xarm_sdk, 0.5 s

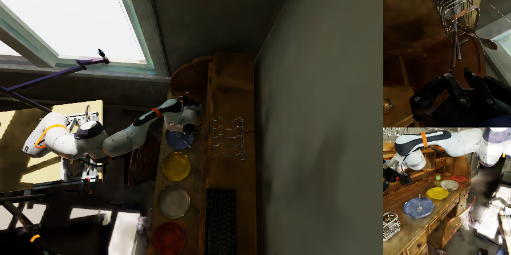R 785 198 196, 10 79 -60, -82 41 41, 27. Camera 739 -320 1270, 3 28 -96, 99 -13 0
arm.set_servo_cartesian([785.2, 197.5, 196.2, 146.1, 43.3, -141.5])
arm.set_gripper_position(269)

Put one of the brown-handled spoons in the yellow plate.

arm.set_servo_cartesian([788.2, 229.0, 157.4, 146.4, 41.1, -142.7])
arm.set_gripper_position(262)
